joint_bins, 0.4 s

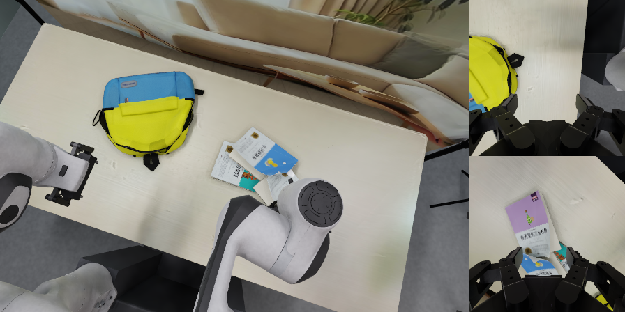R joints -13 -23 3 -148 2 130 88, 416 -295 252, 8 0 -100, -57 82 -5, 64. L joints -1 -42 0 -154 0 112 44, 327 213 303, 0 0 -100, -100 1 0, 85. Camera 324 -178 1003, 23 7 -97, 28 -96 0

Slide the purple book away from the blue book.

116 151 133 140 125 141 180 192 128 128 128 128 128 128 128 255
